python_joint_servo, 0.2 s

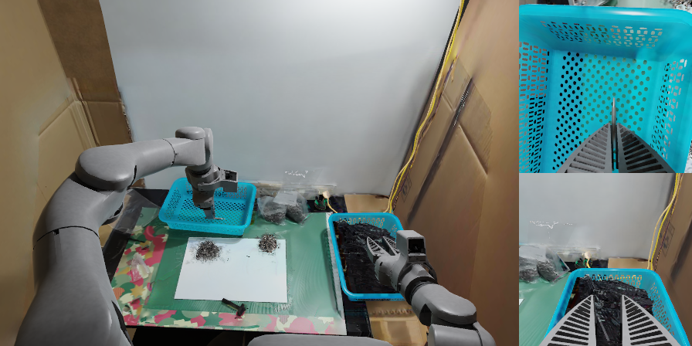R joints -111 2 4 -158 -11 -68 19, 495 -229 145, 88 9 -47, 9 -100 -1, 31. L joints -9 29 118 -62 -30 30 -53, 669 235 35, 19 0 -98, -98 -7 -18, 4. Camera -108 47 878, 76 4 -65, 5 -100 0
right.servo_j([-1.934, 0.038, 0.068, -2.749, -0.198, -1.194, 0.331])
right.gripper.move(0.031)
left.servo_j([-0.150, 0.512, 2.060, -1.085, -0.519, 0.519, -0.928])
left.gripper.move(0.004)

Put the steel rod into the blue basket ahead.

right.gripper.move(0.032)
left.servo_j([-0.138, 0.502, 2.057, -1.067, -0.519, 0.512, -0.923])
left.gripper.move(0.000)
